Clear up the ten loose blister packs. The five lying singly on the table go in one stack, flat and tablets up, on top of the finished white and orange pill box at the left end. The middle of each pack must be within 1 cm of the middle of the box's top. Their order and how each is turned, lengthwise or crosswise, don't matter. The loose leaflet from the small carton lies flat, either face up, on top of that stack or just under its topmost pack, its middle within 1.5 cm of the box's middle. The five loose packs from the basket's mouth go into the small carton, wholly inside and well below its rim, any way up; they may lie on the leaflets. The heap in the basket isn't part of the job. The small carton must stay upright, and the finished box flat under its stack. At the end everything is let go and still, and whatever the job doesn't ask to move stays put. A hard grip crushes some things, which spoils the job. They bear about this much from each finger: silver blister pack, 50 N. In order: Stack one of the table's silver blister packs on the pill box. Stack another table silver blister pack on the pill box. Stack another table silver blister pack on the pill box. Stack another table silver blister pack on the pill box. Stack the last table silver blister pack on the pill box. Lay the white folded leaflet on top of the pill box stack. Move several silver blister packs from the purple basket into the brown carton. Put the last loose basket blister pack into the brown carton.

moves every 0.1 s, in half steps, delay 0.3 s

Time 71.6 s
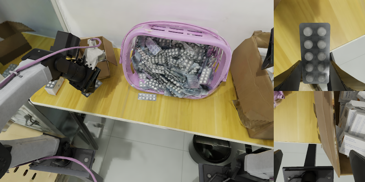C557 R605605337507588547599500485087 L451649349532586539581497441036

L433474535508484499500
L421476539508480501500
L439476534508486501500
L439478536508486501500
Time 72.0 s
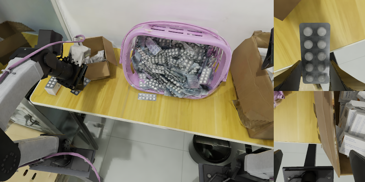C557 R605605337507588547599500485087 L439649352528586542587497450036

L432480544510482500500
L421482550511478502500
L438480541511484502500
L437482545511484502500
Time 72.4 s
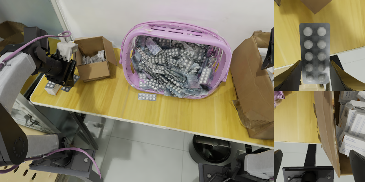C557 R605605337507588547599500485087 L429650356523587544591496459036

L429484550511482502500
L424488553511480502500
L429498546509484503500
L434504543511488502500
